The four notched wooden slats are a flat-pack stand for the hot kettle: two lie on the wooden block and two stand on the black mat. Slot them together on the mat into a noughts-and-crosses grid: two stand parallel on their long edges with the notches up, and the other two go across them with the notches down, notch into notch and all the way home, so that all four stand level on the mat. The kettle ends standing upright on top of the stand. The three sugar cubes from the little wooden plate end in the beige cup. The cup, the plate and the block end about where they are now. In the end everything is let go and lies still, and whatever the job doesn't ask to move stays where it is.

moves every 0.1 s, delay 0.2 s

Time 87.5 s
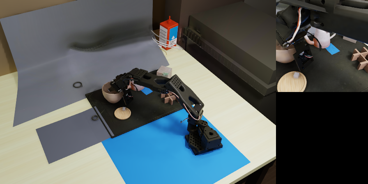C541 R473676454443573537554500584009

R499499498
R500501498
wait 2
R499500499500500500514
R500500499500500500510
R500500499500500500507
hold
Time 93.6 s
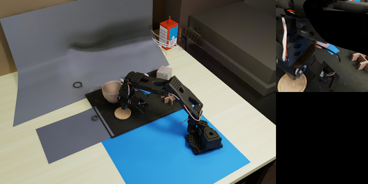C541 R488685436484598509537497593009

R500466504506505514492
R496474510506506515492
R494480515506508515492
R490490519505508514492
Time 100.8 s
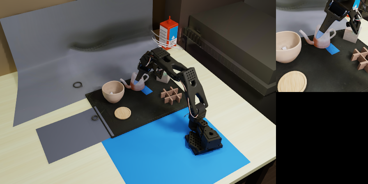C541 R502667472464580549533462586078

R506508505501499497500
R506508504500499497500
R506507504
R505504503
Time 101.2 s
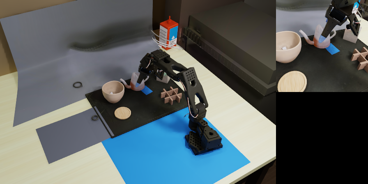C541 R503671473466581548527460588078

R504501503
R504500503
R504501503
R504500503
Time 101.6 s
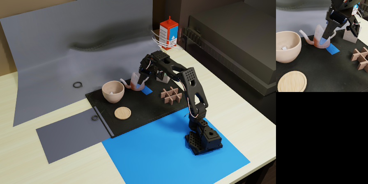C541 R503672473466581548526459588078

R504500503
R502500502
hold
hold
hold
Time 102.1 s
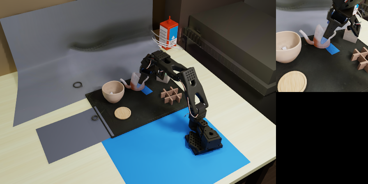C541 R504672474467581548527459587078

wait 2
R498505503501499500500
R495509505
R496507503
R496504503
R495505502
R496506502
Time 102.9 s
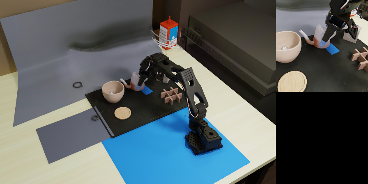C541 R503675475467581548526459587078

R495505501
R495504499500499500486
R495504496500498500486
R495503496500498500490
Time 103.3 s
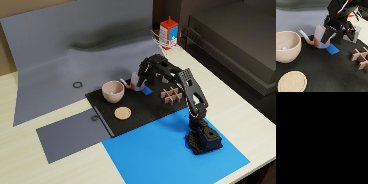C541 R502678476467582548526459588076

R496502496500499500468
R497500498500499500469
R497500498500499500480
R498500498500500500483
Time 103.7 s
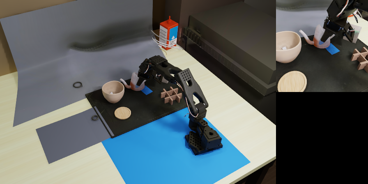C541 R502679477467581548526459587054

R499501498499500500483
R498499499500499500483
R498500498
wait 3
R499493499501500501490
R499487499
R500487499
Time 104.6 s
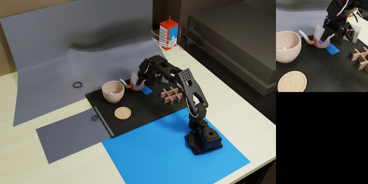C541 R502678477467581548526459587052

R500486499
R500488501502500501485
R500491502503500502486
R499492502503500502487
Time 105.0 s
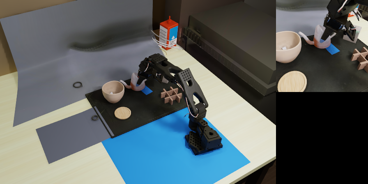C541 R502677475468583545524461589049

R499494502502501502487
R499494503
R499495502
R500495502
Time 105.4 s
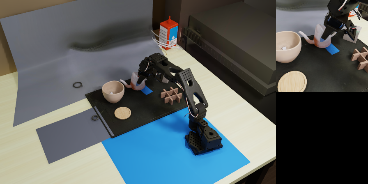C541 R502676475468583546524461589048

R499496502
R500497501
hold
hold
hold
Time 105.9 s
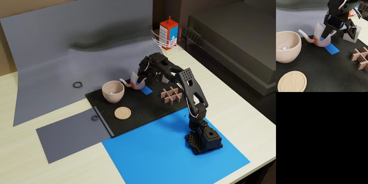C541 R502675475467582547525460588048

hold
R503494497
R505488493498500499490
R514485493498505500490
R522487493497509502490
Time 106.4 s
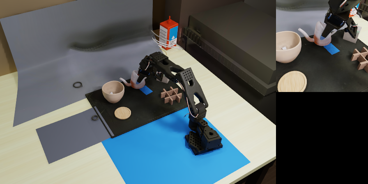C541 R502673474467582547525459588048

R527494490497510501490
R531500489496511501490
R531503487495511500490
R531502487496511500490
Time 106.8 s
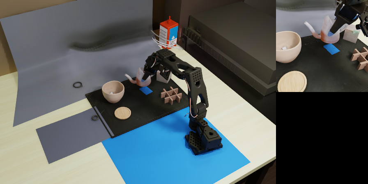C541 R510668470469582548534463586048

R531502487496512501490
R530502487496513501490
R527503488496512501490
R524502490497511501490
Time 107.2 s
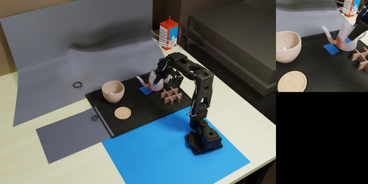C541 R522669464476585547548468582048

R519502492497509500490
R512502495498505500490
R510502495498505500490
R511502495497506500490
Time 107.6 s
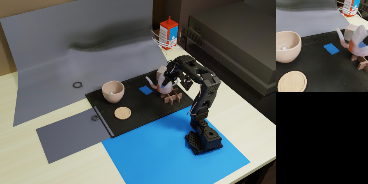C541 R530669460481586547558471576048

R511502495497505500490
R510503495497505500490
R509503495497505500490
R509503495497505500490
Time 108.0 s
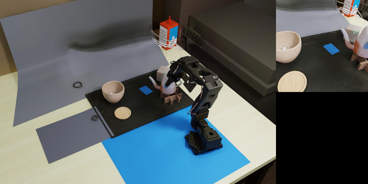C541 R533669459483586548563472573048

R509502496498504500490
R508502497498503500490
R505502498498502500490
R503502498
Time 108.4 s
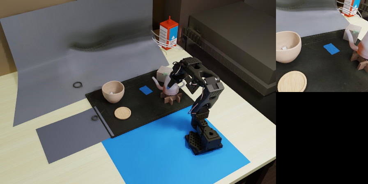C541 R536669458485587547566473570048

R502502498
R502502498
R502502499
R502502499
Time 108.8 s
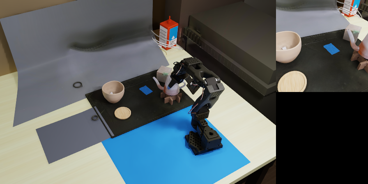C541 R536669457486587548567473569048

R502502499
R501502499
hold
hold
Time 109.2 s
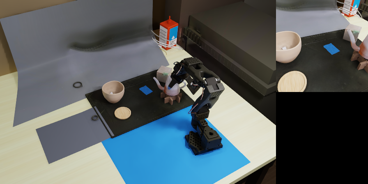C541 R536669457486587547567473569048

hold
R500504501
R499506501
R499507502
R499507501
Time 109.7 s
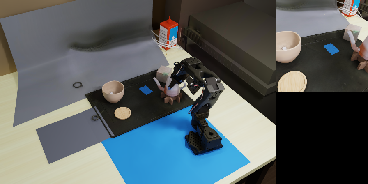C541 R536670457486588546567474569048

R499507501
R499506501
R499505500
R500504499
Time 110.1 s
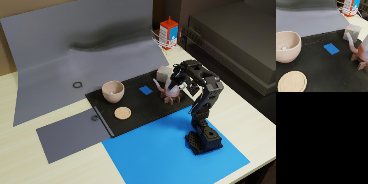C541 R536672458486587548567473569048

R500503499
R500503499
R500503499
R500503499
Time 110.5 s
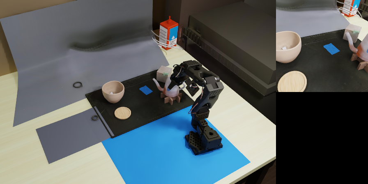C541 R536672458485586549568473568048

R500502499
R500502499
R500502499
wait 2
R500501499499500500521
R500501499499500500521
R500501499499500500516
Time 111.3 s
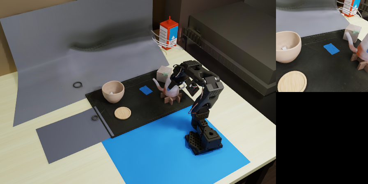C541 R536672458485586549568473568050

R499497501
R499497501
R499498501
hold
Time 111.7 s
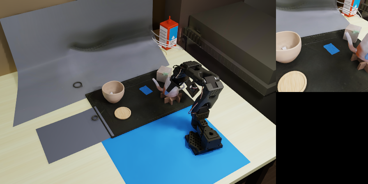C541 R536673458486587547568474569067

R501497504501501500500
R503495508501502500500
R504486504
R504479499501501500500
R505473493
R506470487
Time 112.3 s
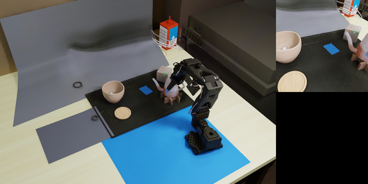C541 R537671458487588546569475568067

R508468480503501501500
R509468474
R506481485
R502493498
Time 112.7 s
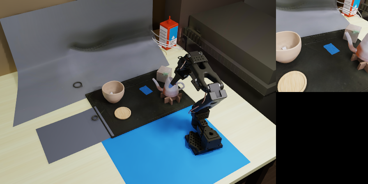C541 R539659451488588546569474568067

R501498501
hold
hold
hold
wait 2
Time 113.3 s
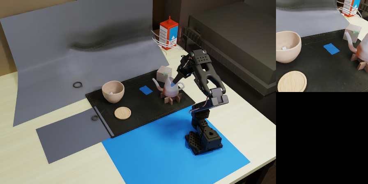C541 R540656449487587548570473567067

hold
hold
hold
hold
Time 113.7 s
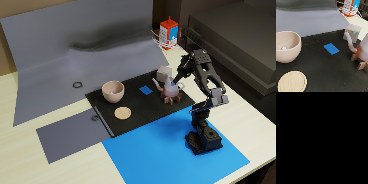C541 R540655449487586549570473566067

hold
hold
hold
hold
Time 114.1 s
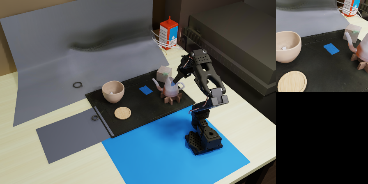C541 R540655449487586549570473566067

hold
hold
hold
hold
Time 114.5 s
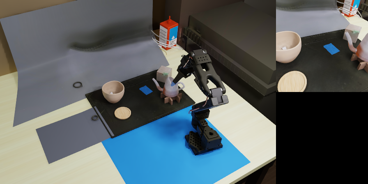C541 R540656449487586549570473566067

done
